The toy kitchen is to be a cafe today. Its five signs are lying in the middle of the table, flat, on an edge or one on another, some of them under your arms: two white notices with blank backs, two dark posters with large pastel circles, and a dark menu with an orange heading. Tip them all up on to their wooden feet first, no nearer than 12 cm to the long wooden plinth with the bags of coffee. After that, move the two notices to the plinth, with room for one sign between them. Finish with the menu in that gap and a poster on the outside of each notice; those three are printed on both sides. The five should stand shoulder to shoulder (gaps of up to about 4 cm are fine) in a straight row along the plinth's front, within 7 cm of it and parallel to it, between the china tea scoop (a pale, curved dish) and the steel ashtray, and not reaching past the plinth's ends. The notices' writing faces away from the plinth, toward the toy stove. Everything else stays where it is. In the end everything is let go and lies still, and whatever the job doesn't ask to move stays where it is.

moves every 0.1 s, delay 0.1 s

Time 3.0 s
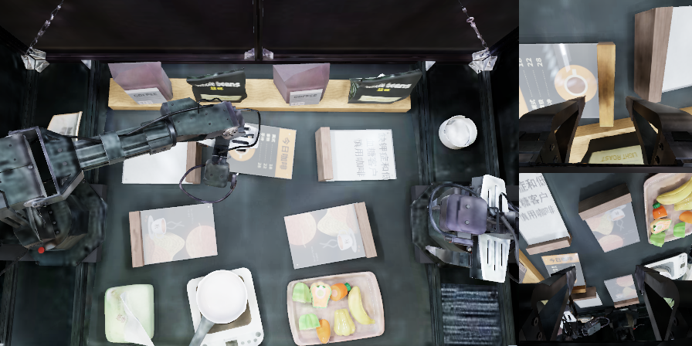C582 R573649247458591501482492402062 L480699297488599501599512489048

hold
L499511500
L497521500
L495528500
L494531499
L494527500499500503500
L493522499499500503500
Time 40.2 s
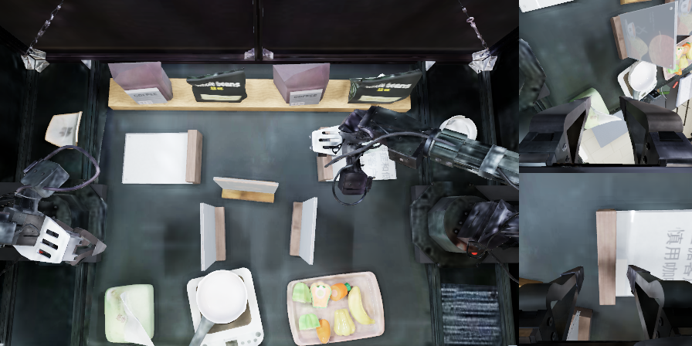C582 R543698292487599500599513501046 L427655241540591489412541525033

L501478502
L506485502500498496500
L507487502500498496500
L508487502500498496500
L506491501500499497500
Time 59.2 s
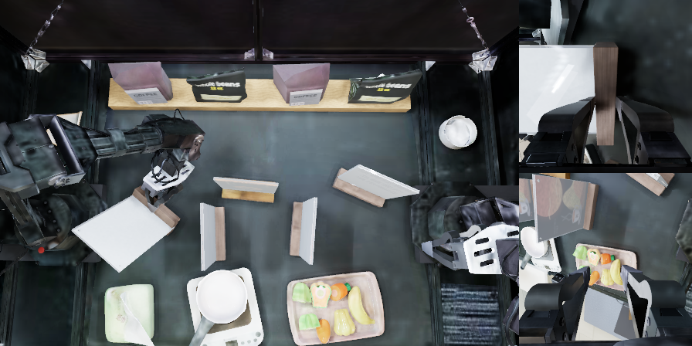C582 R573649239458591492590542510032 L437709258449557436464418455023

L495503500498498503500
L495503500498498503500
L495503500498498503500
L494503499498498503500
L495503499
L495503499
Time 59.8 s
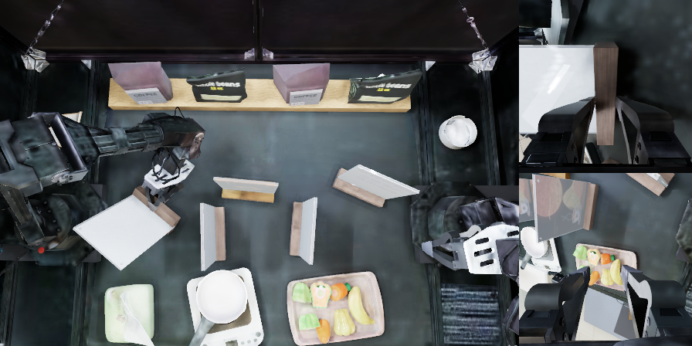C582 R573649239458591492590542510032 L437709259449556434466417456023

L495502499
L496502499
L496502498
L496502498
L496502498
L496502498
L496502499
L496502498
L496502498
L496502498
L496502498
R498501506497510498500 L497502499500501501508
R496503512496520495500 L497503500
R493505521493537492500 L498505502
R491506526491546491500 L499507502
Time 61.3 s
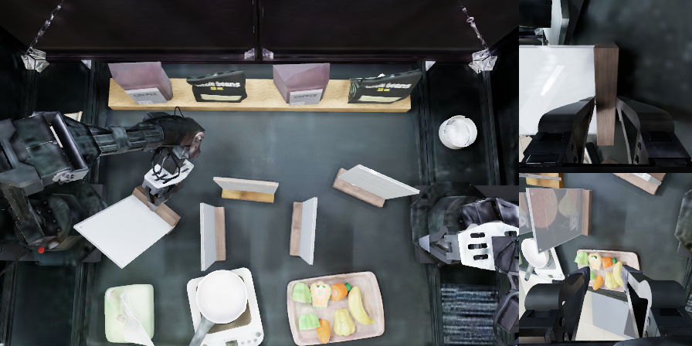C582 R573650241461592495592539493032 L437710259449555434467417456023

R490507531490553490500 L501507503500500501509
R490508533491556490500 L501507503
R490508532491556490500 L502509504501500500514
R491507532491556491500 L502509503
R492508533491557491500 L502505503501501500496
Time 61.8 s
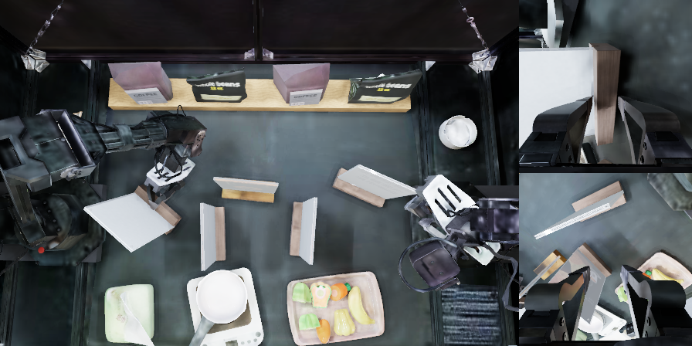C582 R569654254478597506558518421032 L437711260449554433468416457030

R492508533491557491500 L504506506501501500493
R492508531492555492500 L505506508
R493506529492554493500 L506505509
R495510523494542495500 L508505511
R497513518496531497500 L511505514
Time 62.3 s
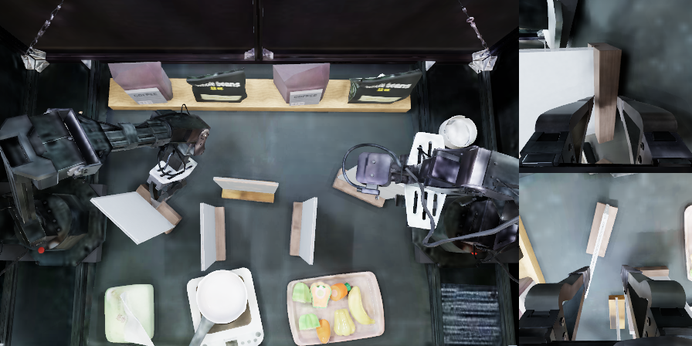C582 R566660267498600503476502403032 L438712261447553434468415458026

R498508510499516499500 L512504516502499499504
R500503505500506500500 L512504517503499499500
R501500502 L511501516502499499507
R502499502 L509498514502499499507
R502498502 L509488513503501498505
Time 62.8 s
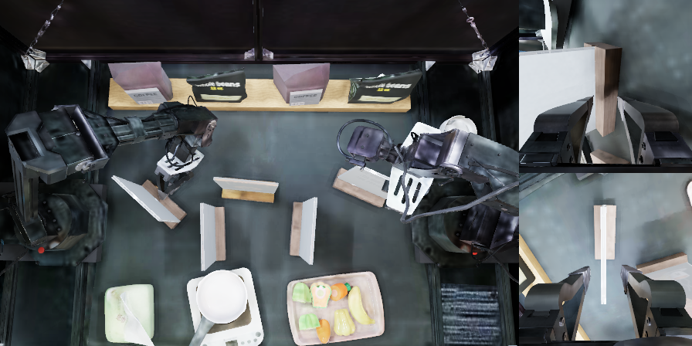C582 R565663270501600500458500409032 L443711266447554434467416458029

R502498502 L509479514504502497500
R502498501 L507462512510508491500
R502499501 L505448510516514485500
L500443507521518479500
L495444501522520477500
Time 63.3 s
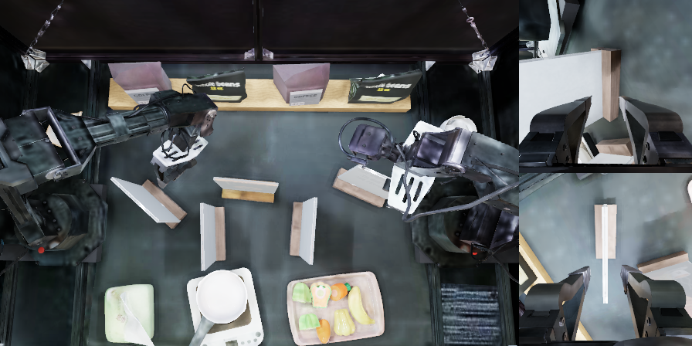C582 R565662271500600500457500410032 L446700273450569448452427450032

L491445502521520475500
L489445503519519474500
L487441503516517476500
L485437502513516478500
L481444494512516477500
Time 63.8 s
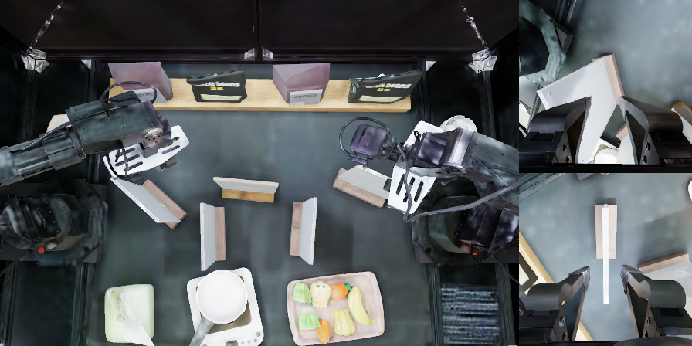C582 R565662271500600501457501410032 L443675276473595484418468452032

L477452486512515476500
L476464480512514473500
L477472477512514472500
L478476476511513472500
L480476476510513473500
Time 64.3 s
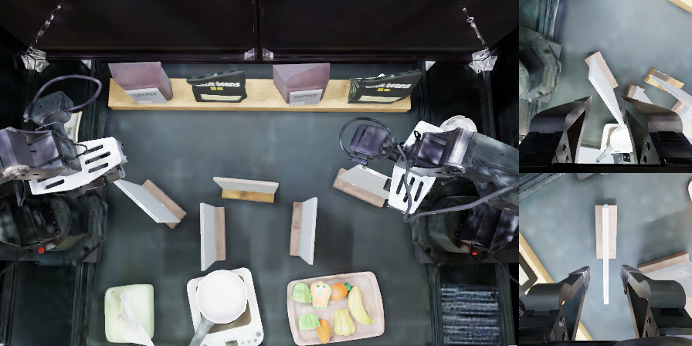C582 R565662271500600501457501410032 L433655270513599504406513468032

L483481480508511478500
L486485484506509483500
L493493490503506492500
L499499495501504498500
L502503497500503501500
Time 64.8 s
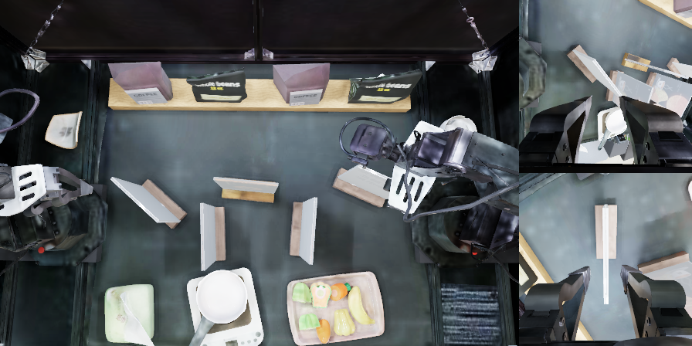C582 R565662271500600501457501410032 L426647263542590512412543480032

L503504498500503502500
L503503498
L503503499
L502503500
L501503500
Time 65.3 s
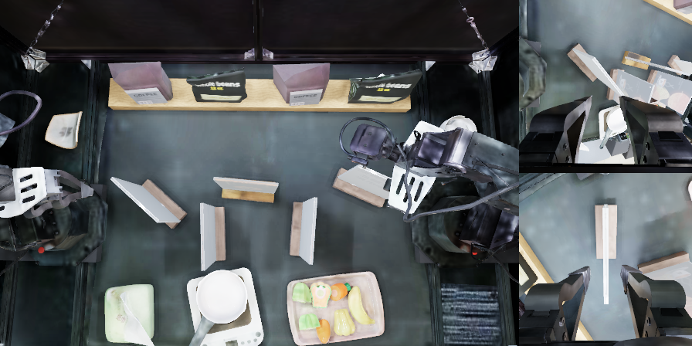C582 R565662271500600501457501410032 L426647263541590511411543482032

hold
hold
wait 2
R500512500
R499523500
R500527499
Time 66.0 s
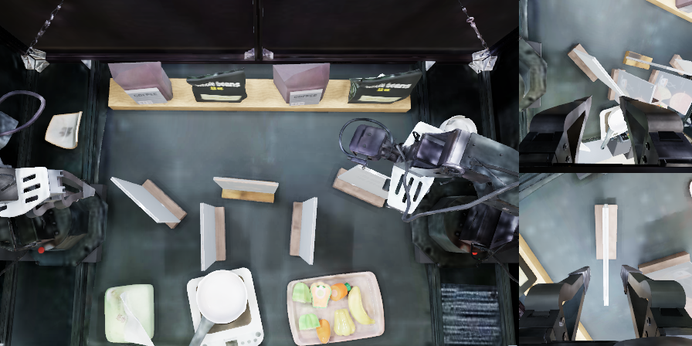C582 R565665271500600501457501410032 L426648263541591511411542483032

R500526499
R500520499
R500515499
R500509499
R500505499
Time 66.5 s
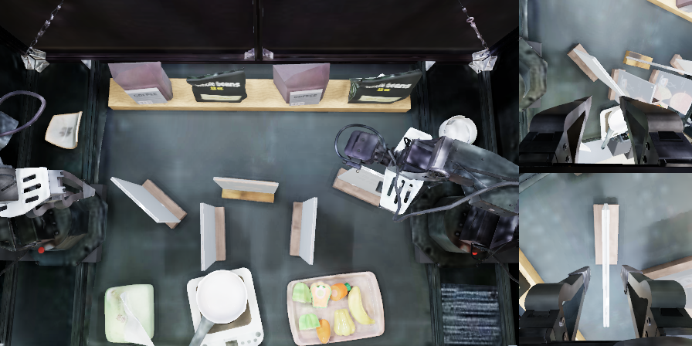C582 R565673271499600501457500410032 L426648263541591511411542483032

R500503499
R500503499
R500502499
R500502499499500499468
R500502499500500499468
R500501499500500500482
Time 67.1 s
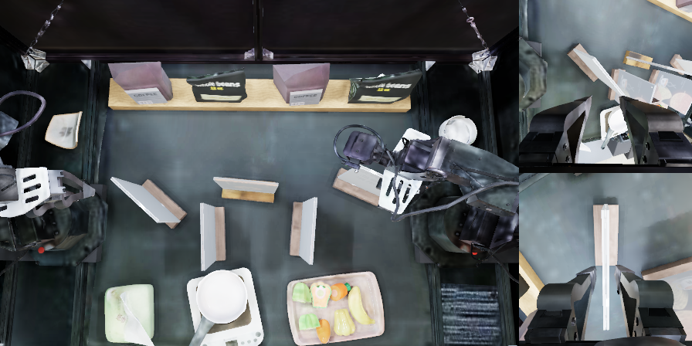C582 R565673271499600501457500410012 L426648263541591511411542483032

R500501500500500500495
R500501500500500500495
R500501500500500500495
R500495500
R500489500
R500482500
R498476501
R497481501
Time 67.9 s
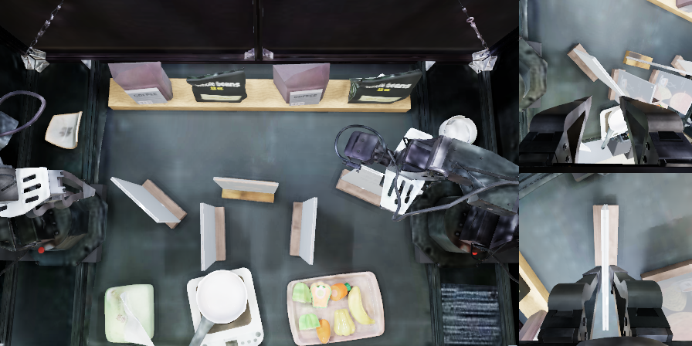C582 R566671270502600500457500410006 L426648263541591511411542483032

R497487502
R496491502
R496492502
R496492502
R496492502
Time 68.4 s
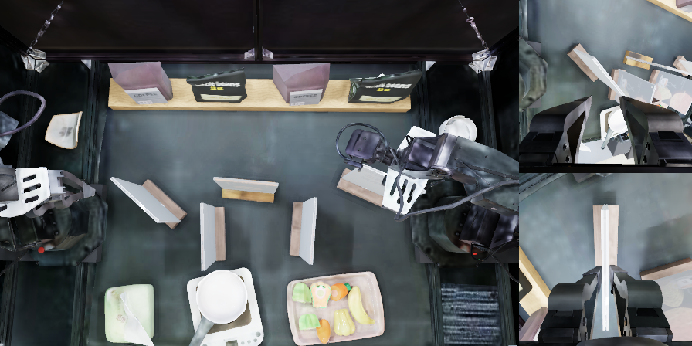C582 R566669270502600500457500410006 L426648263541591511411542483032

R498494501
R499496500
R499498500
hold
hold
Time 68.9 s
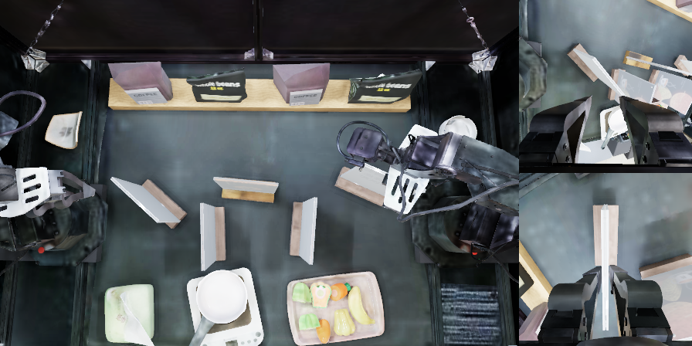C582 R565667271500600500457500410006 L426648263541591511411542483032

hold
R492496508500497500495
R484493516500493500495
R471494530500488499495
R462495540500485499495
R456499548500482499495
R454502552499481499495
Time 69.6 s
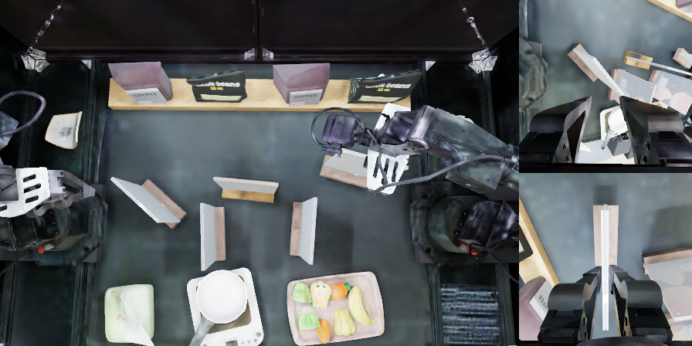C582 R554665281500600501474501403006 L426648263541591511411542483032

R460506554499483500495
R467507556500486500495
R482509550500492500495
R494510545
R501511533
